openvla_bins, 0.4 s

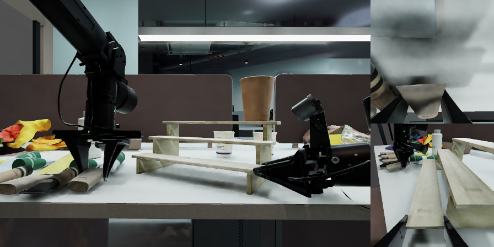R 135 76 354, -82 16 55, 56 1 83, 49. L -172 96 407, -1 98 -19, 100 0 -2, 37. Camera 116, 0 -100 0

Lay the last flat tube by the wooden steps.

128 128 128 128 128 128 121 128 128 128 128 128 128 89
